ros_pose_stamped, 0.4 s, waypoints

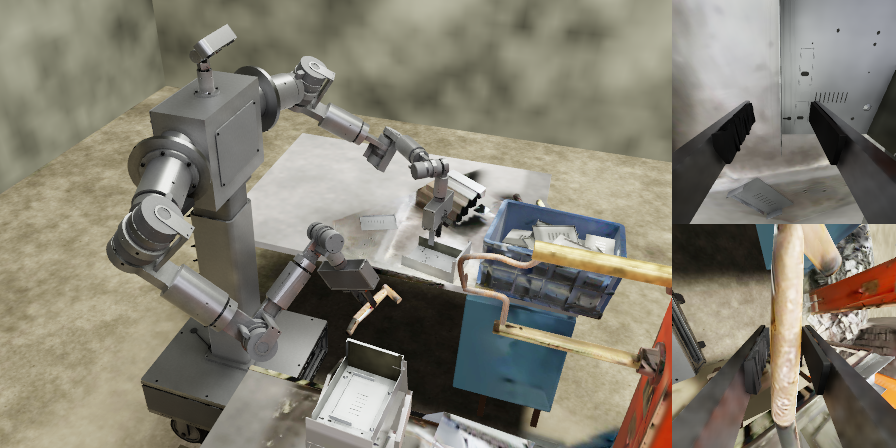R 468 -97 140, 47 17 -87, 87 -23 43, 28. L 563 412 60, -1 0 -100, -21 -98 0, 51. Camera 864 -1474 1404, -28 78 -56, 94 34 0
right_pose: {position: {x: 0.4678, y: -0.0967, z: 0.1398}, orientation: {x: 0.745, y: 0.615, z: 0.243, w: 0.089}}
right_gripper: {position: 0.0277}
left_pose: {position: {x: 0.5634, y: 0.4124, z: 0.0603}, orientation: {x: 0.994, y: -0.107, z: -0.003, w: 0.001}}
left_gripper: {position: 0.0510}

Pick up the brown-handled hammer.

right_pose: {position: {x: 0.3881, y: -0.0638, z: 0.1440}, orientation: {x: 0.658, y: 0.707, z: 0.252, w: 0.062}}
right_gripper: {position: 0.0000}
left_gripper: {position: 0.0514}
